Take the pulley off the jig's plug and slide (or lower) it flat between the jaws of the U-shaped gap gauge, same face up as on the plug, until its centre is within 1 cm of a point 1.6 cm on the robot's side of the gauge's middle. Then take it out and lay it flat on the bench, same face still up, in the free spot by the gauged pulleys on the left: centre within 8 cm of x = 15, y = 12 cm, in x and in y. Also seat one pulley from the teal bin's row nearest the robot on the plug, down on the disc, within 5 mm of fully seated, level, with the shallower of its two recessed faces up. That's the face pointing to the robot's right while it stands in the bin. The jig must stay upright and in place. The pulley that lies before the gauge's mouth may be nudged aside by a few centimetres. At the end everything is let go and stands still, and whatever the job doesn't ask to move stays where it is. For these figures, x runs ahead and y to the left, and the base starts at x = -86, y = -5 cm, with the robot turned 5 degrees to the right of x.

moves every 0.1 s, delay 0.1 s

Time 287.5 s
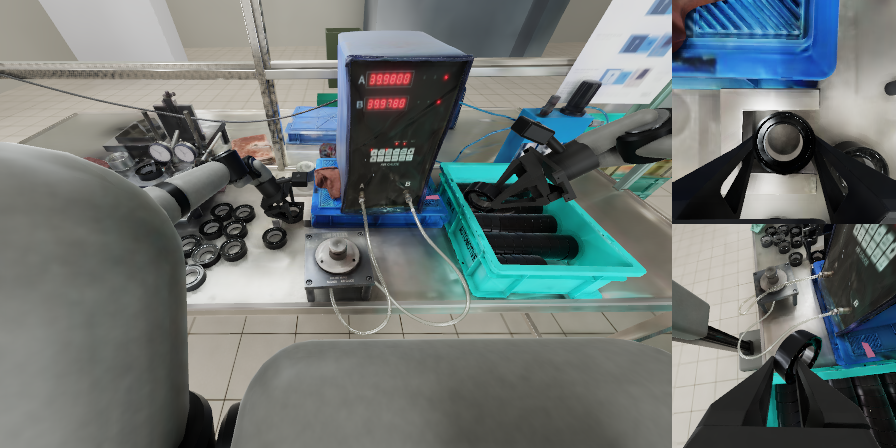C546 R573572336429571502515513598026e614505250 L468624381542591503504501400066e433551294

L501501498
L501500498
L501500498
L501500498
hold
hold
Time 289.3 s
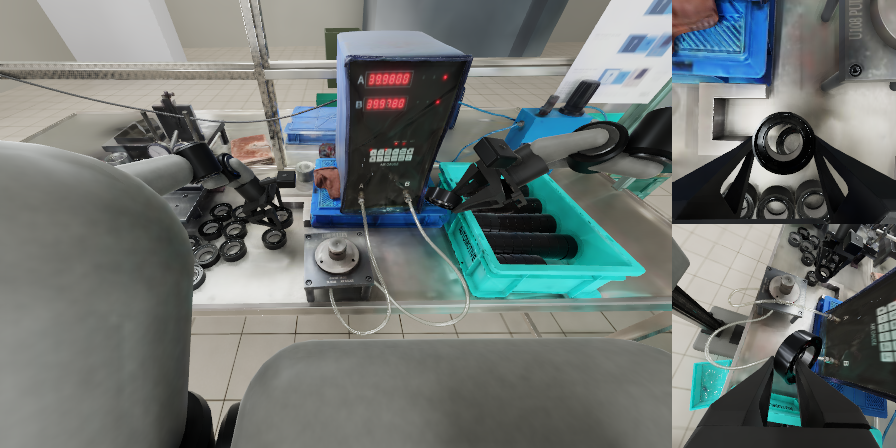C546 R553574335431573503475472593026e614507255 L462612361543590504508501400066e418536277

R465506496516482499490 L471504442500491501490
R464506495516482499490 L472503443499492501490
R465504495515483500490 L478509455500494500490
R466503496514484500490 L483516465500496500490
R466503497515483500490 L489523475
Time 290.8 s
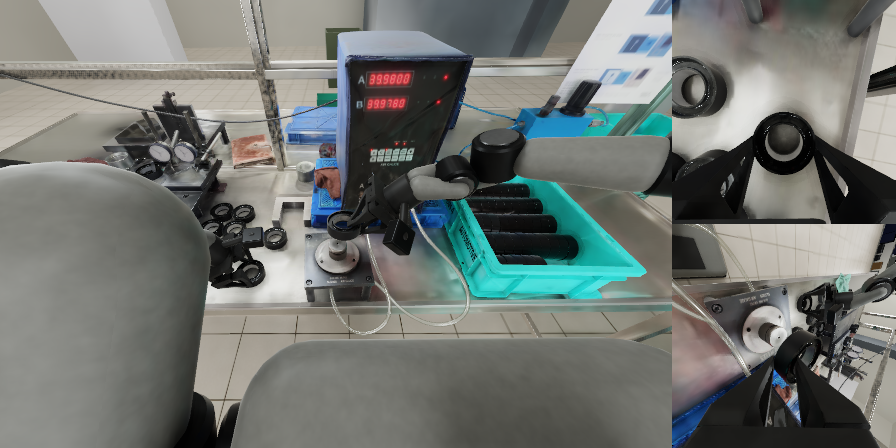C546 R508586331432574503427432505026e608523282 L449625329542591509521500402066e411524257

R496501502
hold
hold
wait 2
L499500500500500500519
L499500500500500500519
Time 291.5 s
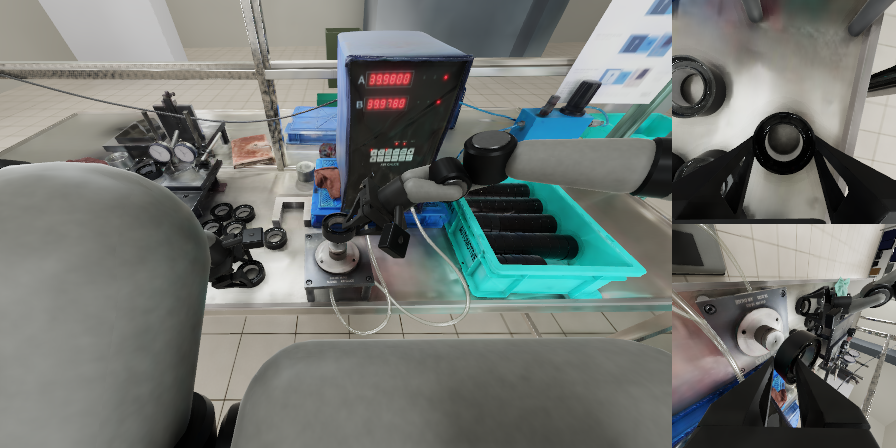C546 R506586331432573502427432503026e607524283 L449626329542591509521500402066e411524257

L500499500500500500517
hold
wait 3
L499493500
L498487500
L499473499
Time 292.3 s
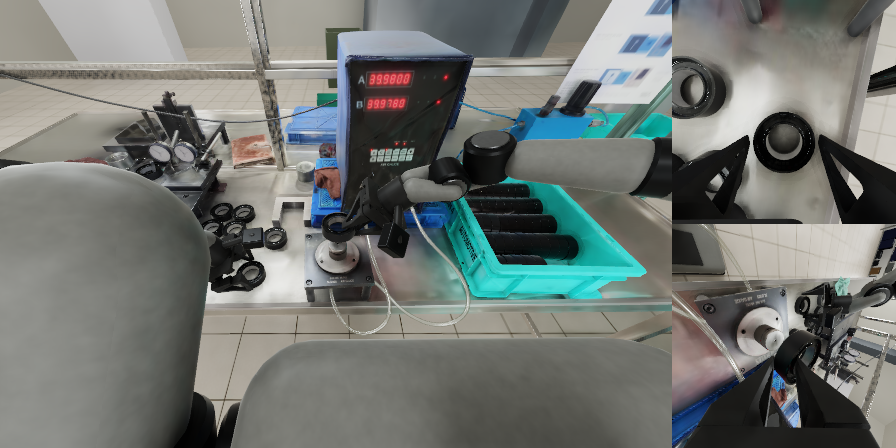C546 R506586331432573502427432503026e607524283 L449625329542590509521500402083e411523257

L500460500500501498500
L507445501501503495500
L512439500501504492500
L518431503502506490506
L519430503502506490506
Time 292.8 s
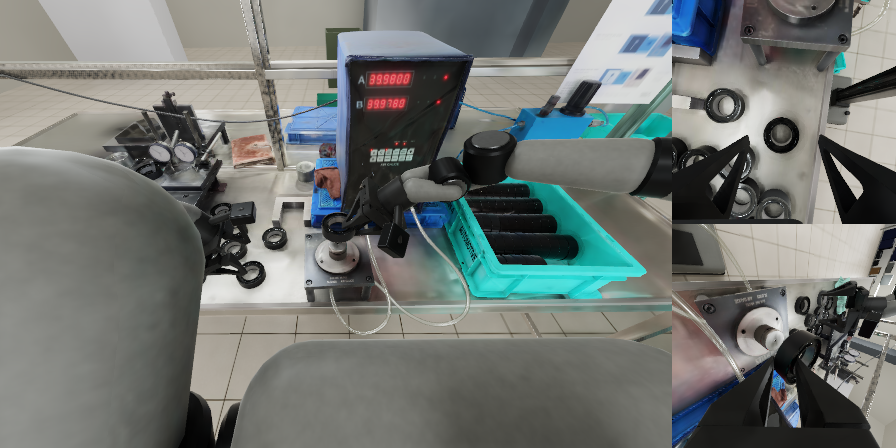C546 R506586331432573503427432503026e607524283 L452604329549587507516499401084e413513250

L527436502502506489505
L535442501502506488500
L542452501501507487500
L544458502501507487500
L542477501500505491500
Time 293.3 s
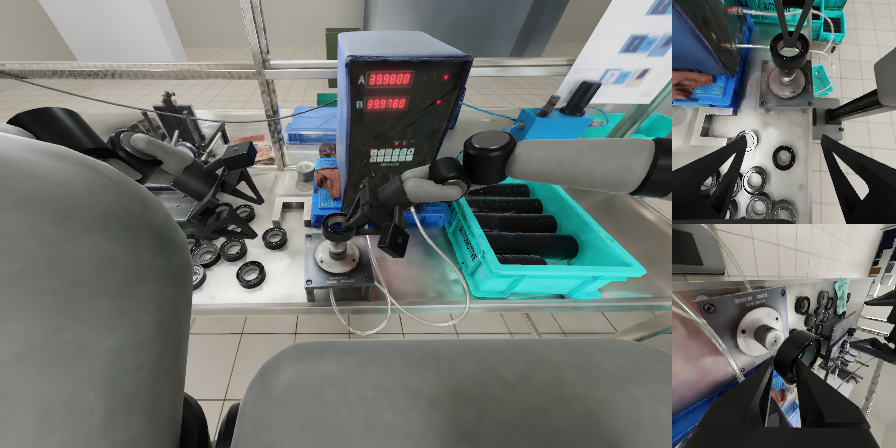C546 R506586331432573503427432503026e607524283 L464578330564577505509500400089e415506245

L541494499500504494500
L531503499500501497500
L522504499
L512502498
L506500499
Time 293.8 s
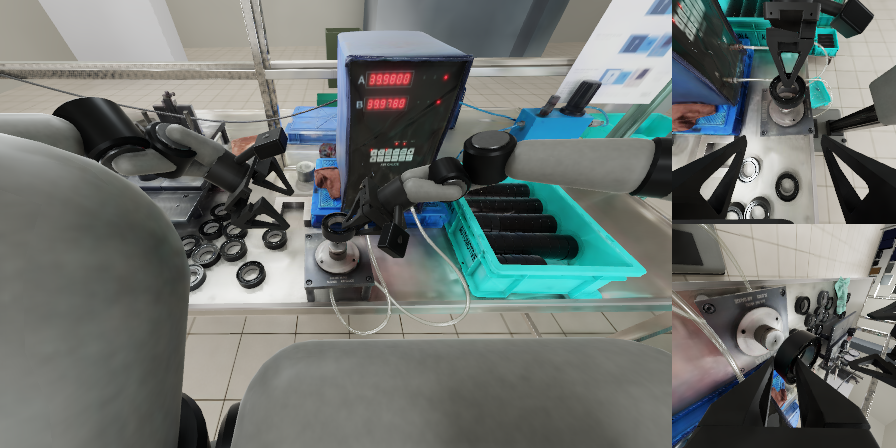C546 R506586331432573502427432503026e607524283 L480574332570571504504502400089e414509249

L503500499
L503499499
L503499499
L502499499
L502499499
L502499499
L502499499
hold
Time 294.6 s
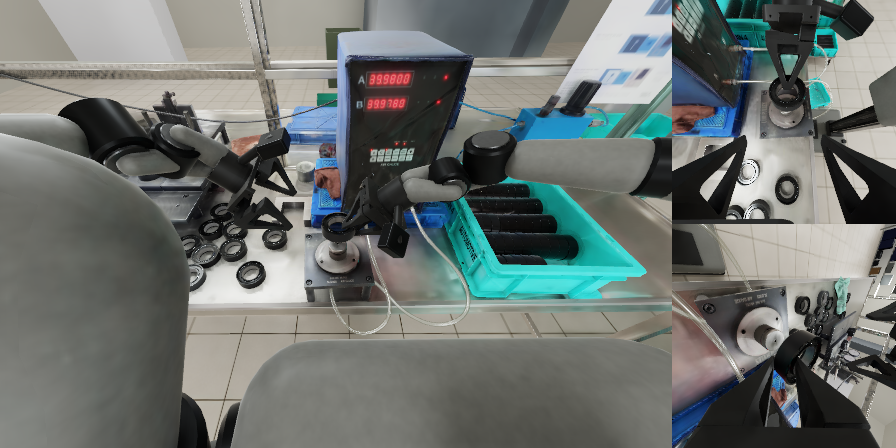C546 R506586331432573503427432503026e607524283 L481574332571571504504501400089e414509250

hold
hold
L507503499499500499500
L514507499
L528514497498501497500
L537519496497501496500
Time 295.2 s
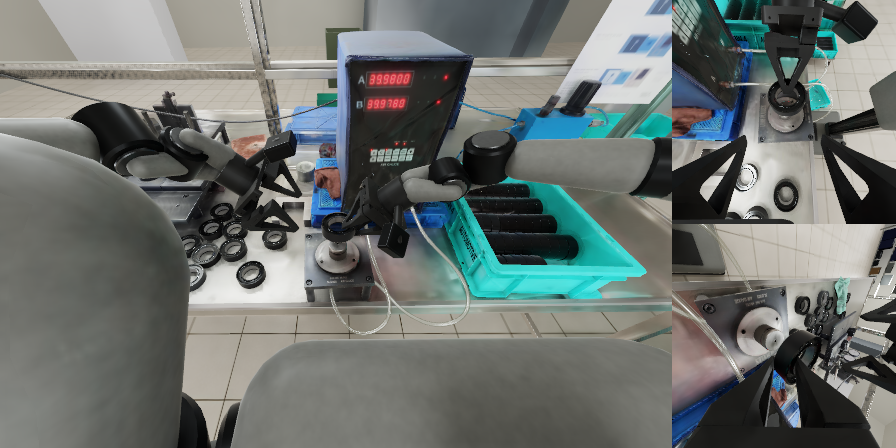C546 R506586331432573503427432503026e607524283 L485575331571570503504500400089e414511252

L536519496497501497500
L531516497
L524511500
L522511500
L516508501
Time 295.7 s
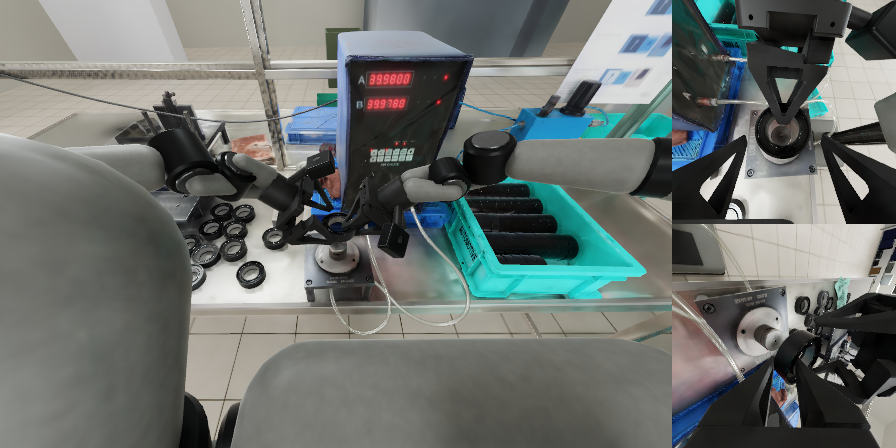C546 R506586331432573503427432503026e607524283 L500583330574567501504496400089e414519262

L511506501
L504503501e503497504
L501502501e503495501
L497499505
L497496507
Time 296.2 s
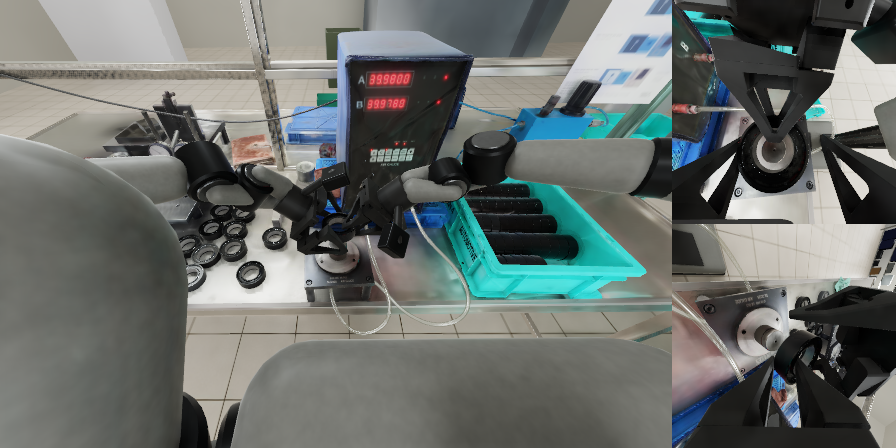C546 R506587331432574502427432503026e607524283 L505587328574567498503494400089e415521265

L497498505
L497498505
L498498504
L498499503
L498499502
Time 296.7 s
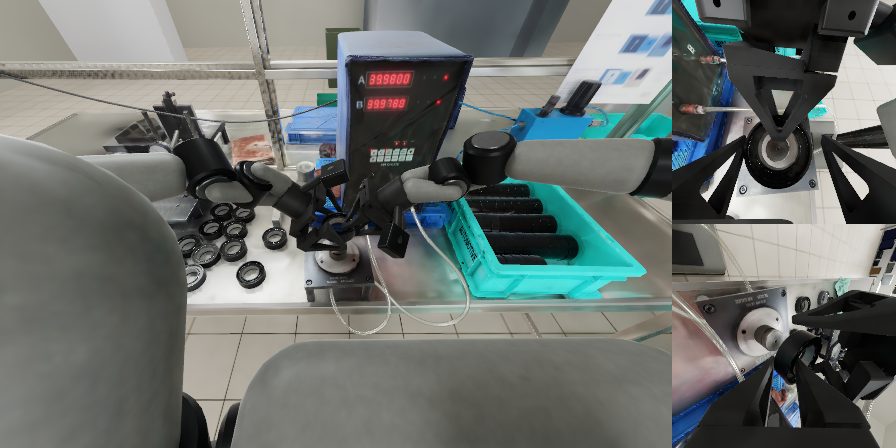C546 R506587331432574502427432503026e607524283 L505586329574567499503495400089e415521265

L499499501
L499499500
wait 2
L499499503
L497499505
L497499505500500499460
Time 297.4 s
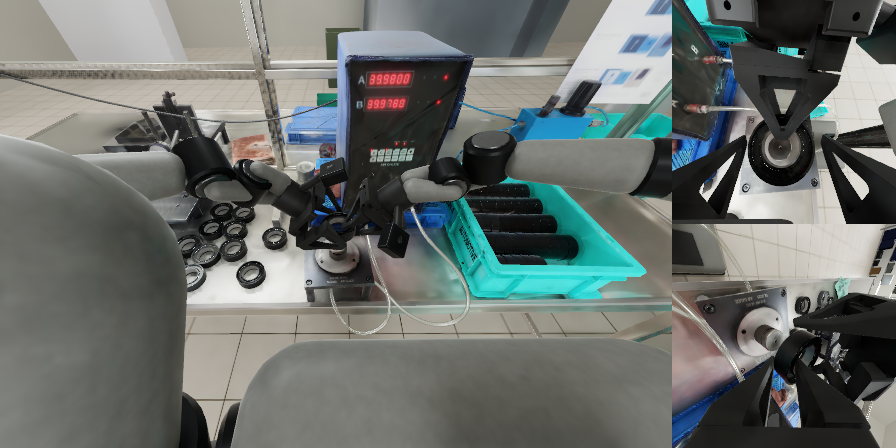C546 R506587331432573502427432503026e607524283 L504586331574567500504496400089e415521265

L500500500499501499460
L501500498499501499460
R500500497 L501500499499500500460
R500500498 L501500499499500500460
L501500499499500500460
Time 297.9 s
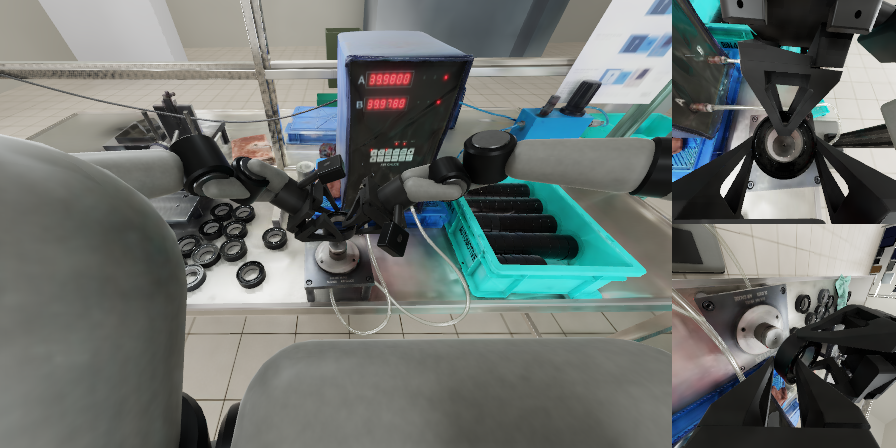C546 R507586332432573503427432503026e607524283 L503585332574567501504497400066e415521265

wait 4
R500499500500500500517
R500499500500500500517
R500499500500500500516
hold
hold
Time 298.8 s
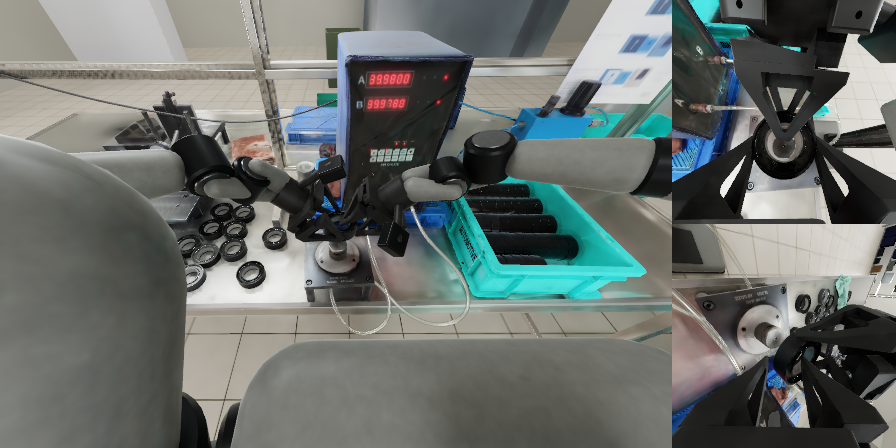C546 R507586332432574503427432503041e607524283 L503585332574567500504497400066e415521265

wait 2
R505494500
R510489500
R521480498 L499501500
R531473500 L499502500
R538469501 L497510500502500502490
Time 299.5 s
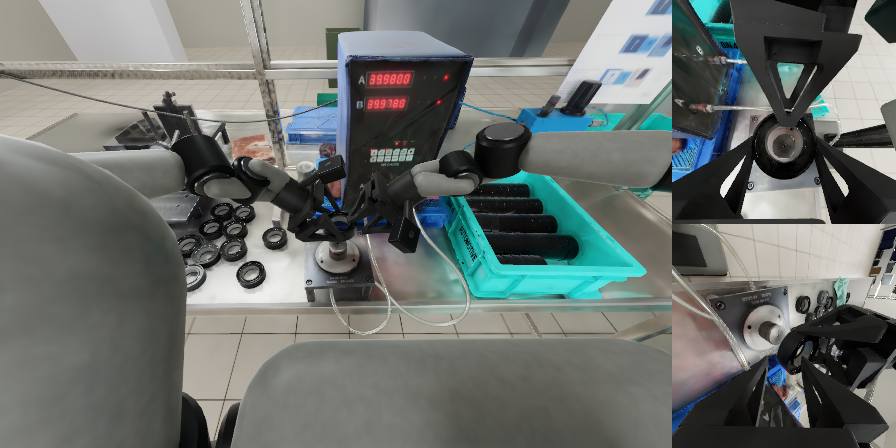C546 R512582331432574502426432503041e608521280 L503585332574567500504497400066e415521266

R541470500 L495518500503500504490
R537475501 L496522500503500504490
R532480502 L498521500
R517489502 L499515501
R506494501 L500510501
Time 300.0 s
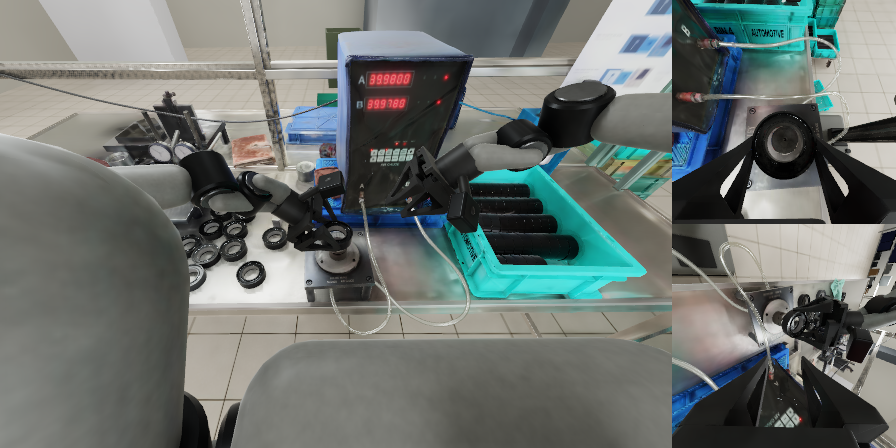C546 R528571331433574502426432503041e612513269 L502593332571570502503499400066e415524266

R500497500 L501504501
R499497499 L501502501
R499497500
R499497500
R499498499
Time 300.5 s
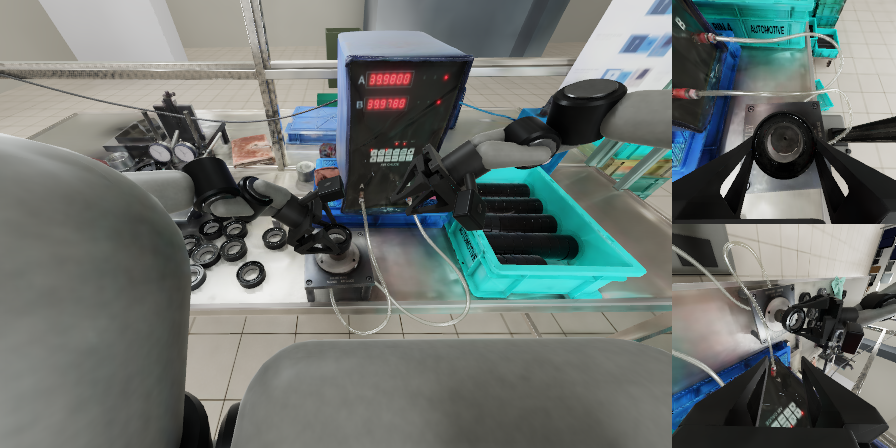C546 R529571331433574503426432504041e613512268 L501595332571570502503499400066e415525267

hold
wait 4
L501500499
L502501499
L502504498
L502507498
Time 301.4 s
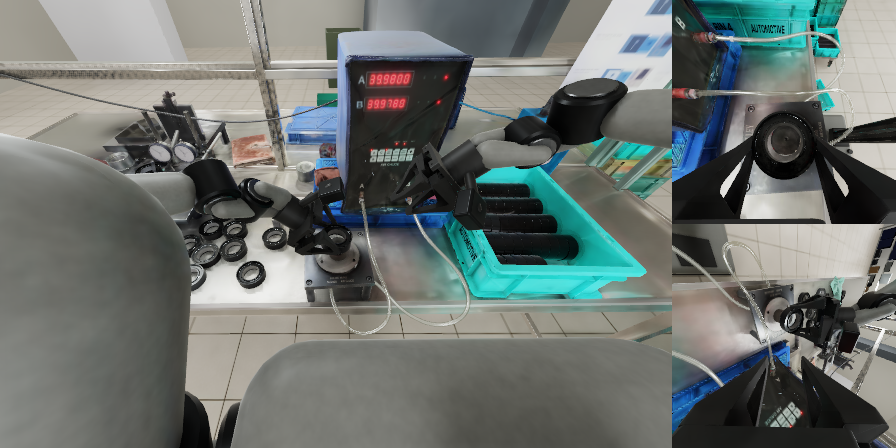C546 R529570331432573503427432503041e613512268 L502596332571570503504500400066e415525267

L501508499
L500509500
L499509501
L499510500
L499512500
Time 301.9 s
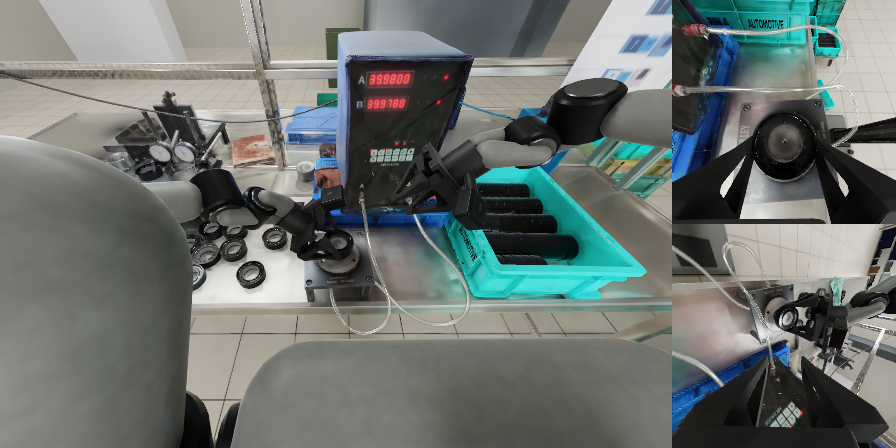C546 R529570331432573503427432503041e613512268 L502600331571570502503500400066e415528268

L499513500
L499511500
L499508501
L499503501
hold
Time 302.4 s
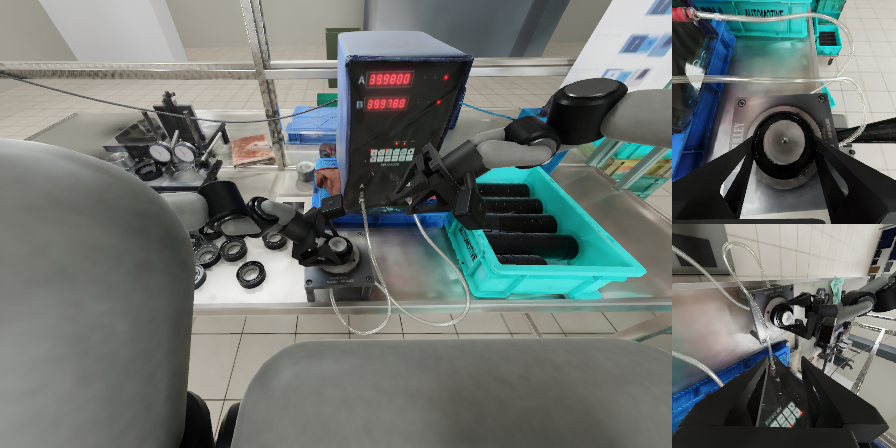C546 R529570331432573503427432503041e613512268 L502605331571570502503500400066e415531269

hold
hold
L499500500500500501523
L499500500500500501523
L500500500500500500521
hold
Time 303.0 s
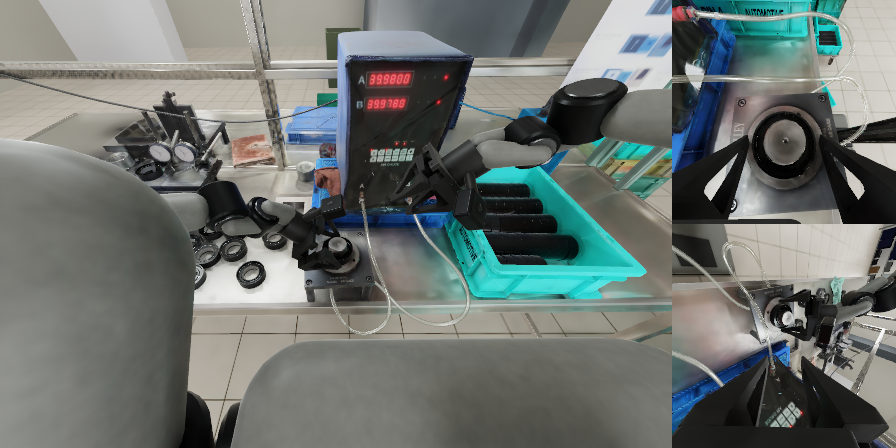C546 R529570331432573503427432503041e613512268 L502605331571570502503500400086e415530269

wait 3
L498496500
L497493500
L494485499
L490478499
L486471496
L483468496
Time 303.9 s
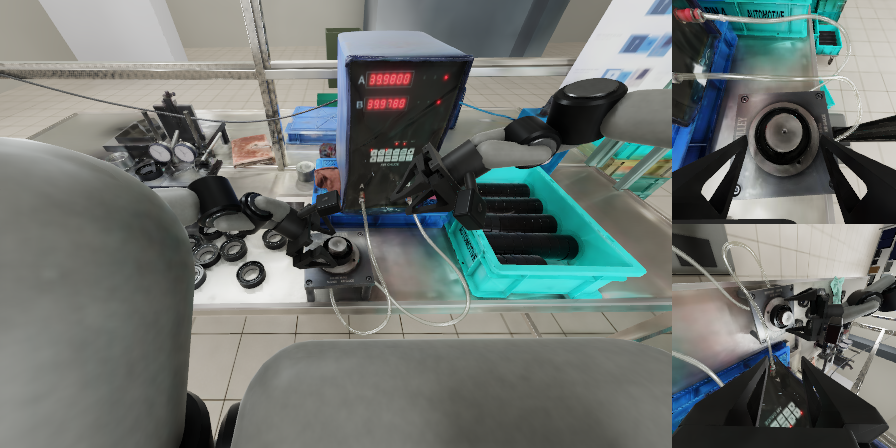C546 R529570331432573503427432503041e613512268 L499601331571570502504499400087e415527267

L479466494
L478465494
L483472495
L489480496
L497489496
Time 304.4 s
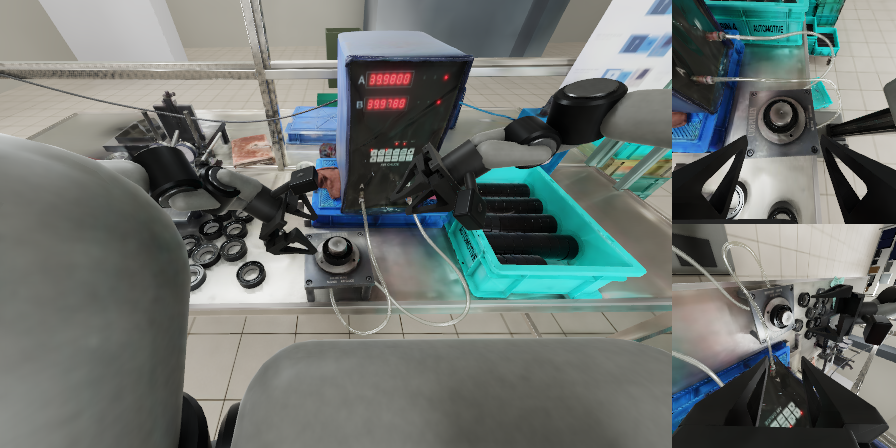C546 R529570331432573503427432503041e613512268 L490588329571571503504500400087e414516257

L501493497
L502495498
L502495498
L502495498
L501496498
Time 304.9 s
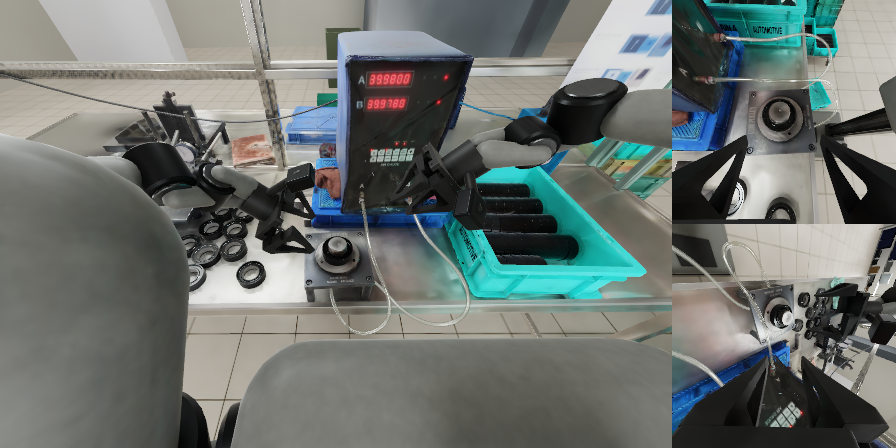C546 R529570331432573503427432503041e613512268 L490587329571570502504500400087e414515256

L501498499
hold
hold
hold
hold
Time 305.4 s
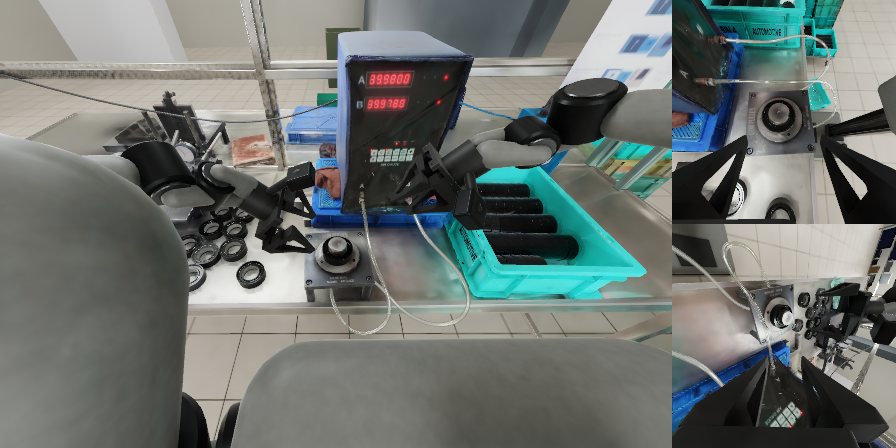C546 R529570331432573503427432503041e613512268 L490586328571570502504500400087e414515256

hold
hold
hold
hold
hold
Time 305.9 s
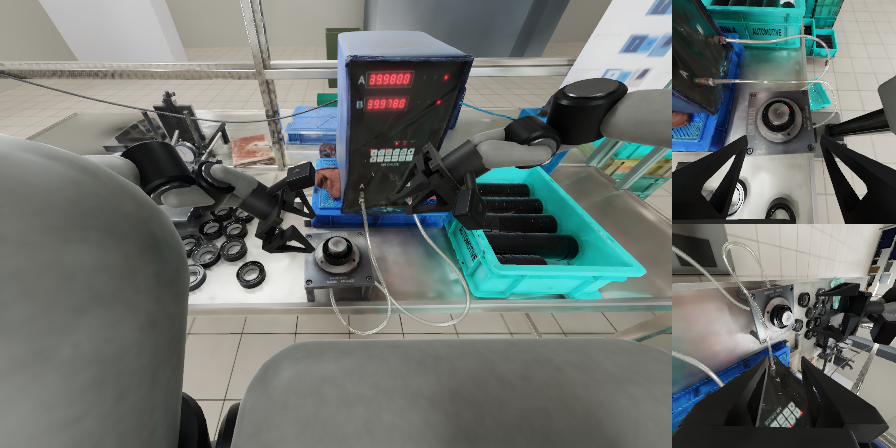C546 R529570331432573503427432503041e613512268 L490586328571570502504500400087e414515256

hold
hold
hold
hold
hold
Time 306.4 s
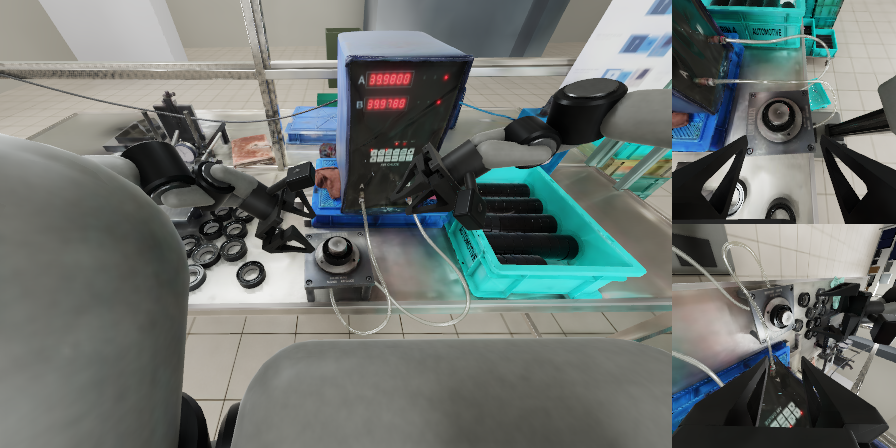C546 R529570331432573503427432503041e613512268 L490586328571570502504500400087e414515256

done
